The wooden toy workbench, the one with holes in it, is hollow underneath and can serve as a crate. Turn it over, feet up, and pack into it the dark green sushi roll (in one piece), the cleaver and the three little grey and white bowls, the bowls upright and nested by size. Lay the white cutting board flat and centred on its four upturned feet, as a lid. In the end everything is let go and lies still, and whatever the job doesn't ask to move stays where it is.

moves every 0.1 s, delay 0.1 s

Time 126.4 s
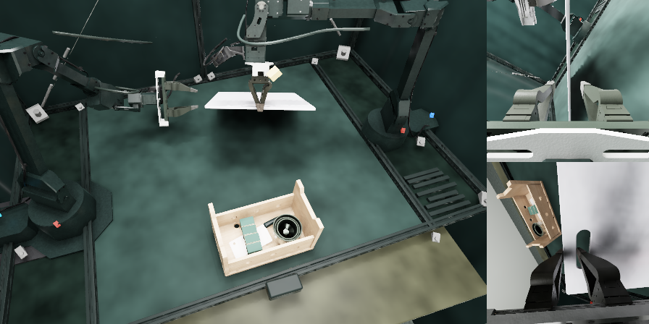C554 R511625385501583444499556583023 L468644413598511516499584446039

hold
hold
L511501501499499499500
L523503501498500498500
L531503501497500498500
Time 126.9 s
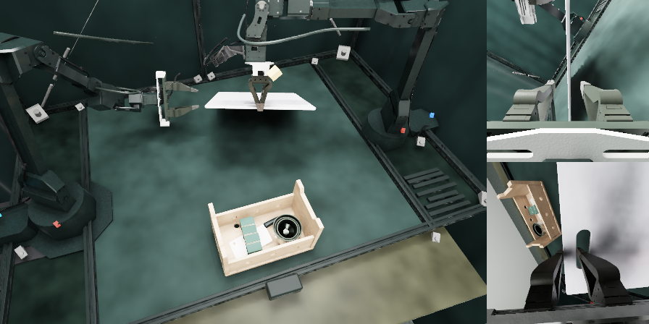C554 R511625385501583444499556583023 L471645413598511516500583444039

L532501503
L530500506
L529500507
L527499507
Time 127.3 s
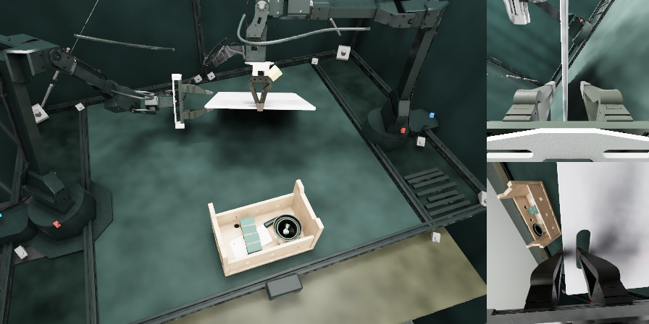C554 R511625385501583444500556583023 L481646414598510516500582443039

L526499506
L517498505
L508497504
L503496504
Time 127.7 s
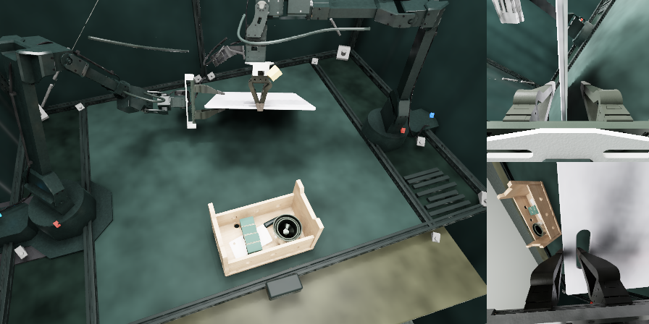C554 R511625385501583444500556583023 L487647414598510515500582443039

L502496504
L502496504500500498461
L502496504500500498461
L501497502500500499475
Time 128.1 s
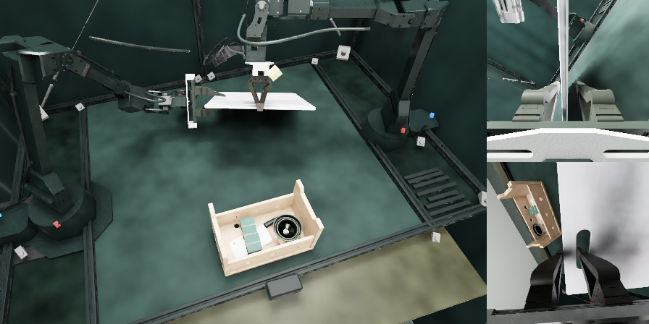C554 R511625385501583444499556583023 L488646415598509516502582443006

L500499501500500500495
L500500500500500500495
L500500500500500500495
R501500500499500500514
R500500501499500500510
R501500500500500500508
